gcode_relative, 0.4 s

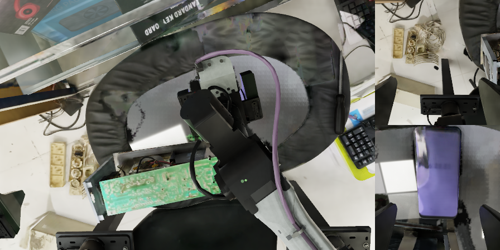R 394 -38 111, 47 11 -88, 25 -97 1, 87. L 272 355 291, 45 0 -89, 1 -100 0, 87. Camera 467 -13 784, -18 7 -98, -5 -100 -6

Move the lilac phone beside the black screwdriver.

T1 G91 G1 X0.1 Y0.6 Z-23.5 A-1.3 B6.0 C0.3 S87.0
